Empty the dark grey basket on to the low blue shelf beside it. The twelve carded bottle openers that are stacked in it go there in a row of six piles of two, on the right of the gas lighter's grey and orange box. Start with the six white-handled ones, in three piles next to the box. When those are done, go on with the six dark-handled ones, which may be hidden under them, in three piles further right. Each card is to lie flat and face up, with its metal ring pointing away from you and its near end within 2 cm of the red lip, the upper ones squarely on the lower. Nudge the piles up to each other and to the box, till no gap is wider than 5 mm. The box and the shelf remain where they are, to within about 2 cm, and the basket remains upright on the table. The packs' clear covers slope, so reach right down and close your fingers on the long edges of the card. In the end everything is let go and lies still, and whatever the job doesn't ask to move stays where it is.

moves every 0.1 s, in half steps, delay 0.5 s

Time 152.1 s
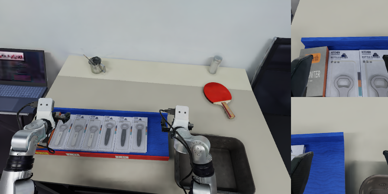C551 R537651345497559581600508497080e554645277 L419653349497558581600508498079e422633271

R512496503
R510498503
R506498501
hold
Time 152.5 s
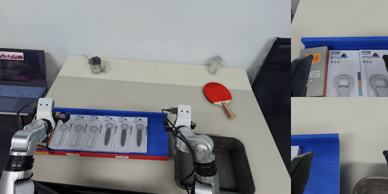C551 R539651345498559581600507497080e556644277 L419653349497558581600508498079e422633271

hold
hold
hold
hold
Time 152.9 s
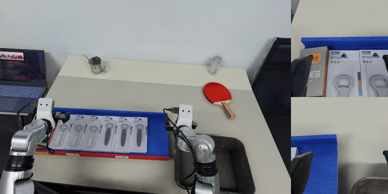C551 R540651346499559581600507496080e556644277 L419653349497558581600508498079e422633271

hold
hold
hold
hold
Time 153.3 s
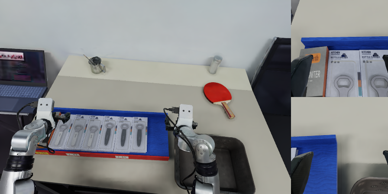C551 R540651346499559581600507495080e556644277 L419653349497558581600508498079e422633271

hold
hold
hold
hold
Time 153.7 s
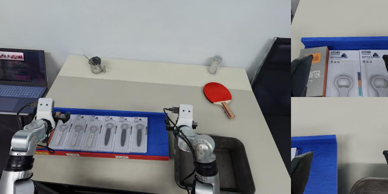C551 R540651346499559581600507495080e556644277 L419653349497558581600508498079e422633271

hold
hold
hold
hold
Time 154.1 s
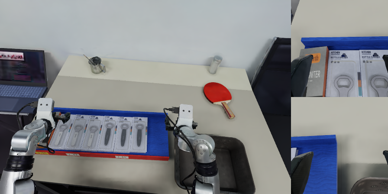C551 R540651346499559581600507495080e556644277 L419653349497558581600508498079e422633271

done
